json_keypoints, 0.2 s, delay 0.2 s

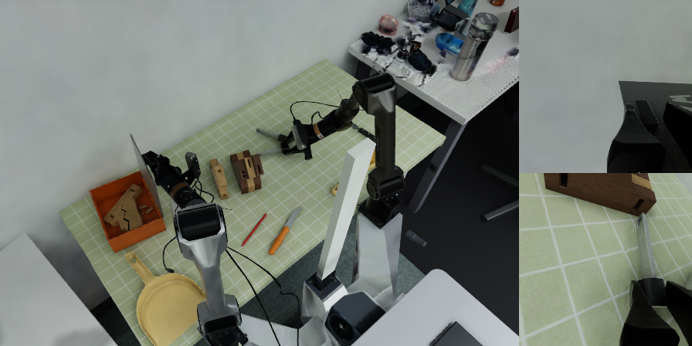R 365 -247 24, 50 57 -65, 87 -37 34, 28. L 452 191 220, 100 1 -1, -1 -1 -100, 35. Camera -321 443 1147, 47 -39 -79, -64 -77 0
{"right": {"points": [305.7, -315.7, 102.1, 344.7, -238.5, 15.5, 386.0, -256.1, 31.5]}, "left": {"points": [332.5, 189.9, 222.0, 452.0, 190.9, 192.7, 452.8, 191.5, 247.9]}}

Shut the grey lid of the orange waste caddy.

{"right": {"points": [305.7, -315.7, 102.1, 349.6, -240.6, 17.5, 381.2, -254.1, 29.7]}, "left": {"points": [333.4, 193.1, 224.2, 453.4, 194.2, 197.0, 453.5, 195.1, 250.8]}}
